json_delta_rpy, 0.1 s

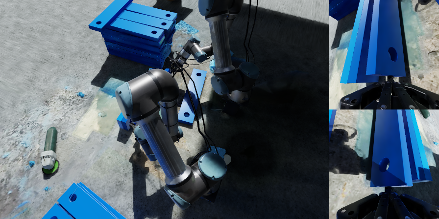R 509 -370 89, 38 41 -83, 90 5 43, 0. L 479 167 92, 41 -37 -83, -90 -5 -43, 0. Camera 57 624 1212, 25 -49 -83, -89 -46 0

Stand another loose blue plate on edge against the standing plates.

{"right": {"position": {"x": 7.9, "y": 1.3, "z": -3.9}, "rotation": {"roll": 0.3, "pitch": -2.8, "yaw": -0.1}}, "left": {"position": {"x": 8.0, "y": 1.2, "z": -3.6}, "rotation": {"roll": 0.1, "pitch": -2.9, "yaw": -0.1}}}
